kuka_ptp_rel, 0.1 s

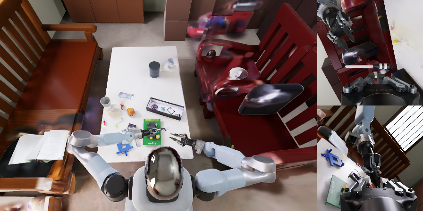R joints -1 13 -76 109 0 38 18, 379 -98 206, 41 91 -11, 66 -21 72, 27. L joints 158 43 -83 -99 42 3 -31, 453 -44 176, 31 -93 -21, 27 30 -92, 8. Camera -90 32 1383, 53 -3 -85, -3 -100 2

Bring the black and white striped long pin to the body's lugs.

R: PTP_REL {A1 -1.07, A2 1.02, A3 -0.08, A4 -0.80, A5 2.84, A6 2.08, A7 -0.34}
R: GRIP(26.8)
L: PTP_REL {A1 0.08, A2 -0.24, A3 1.86, A4 0.07, A5 -2.67, A6 -0.21, A7 -4.43}
L: GRIP(0.0)
